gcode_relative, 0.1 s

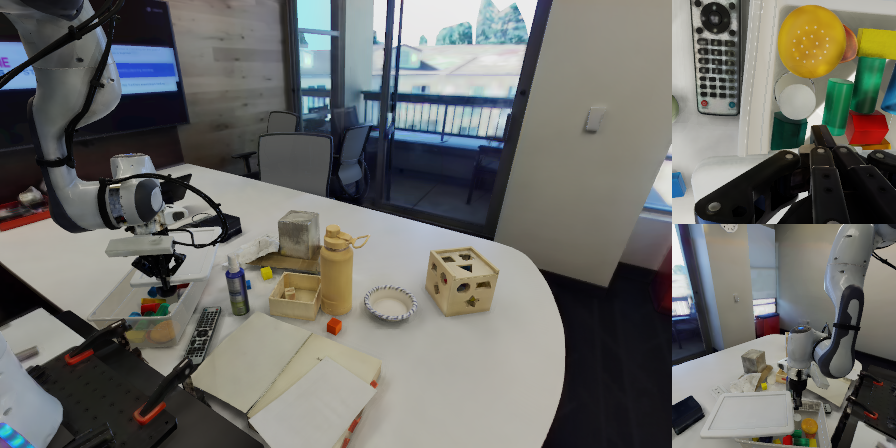R 386 212 127, 0 0 -100, -61 80 0, 0. Camera -8 -532 643, 78 45 -44, 49 -87 -1

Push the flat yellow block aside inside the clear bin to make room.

G91 G1 X-0.7 Y0.1 Z0.2 A0.0 B0.0 C0.0 S0.2
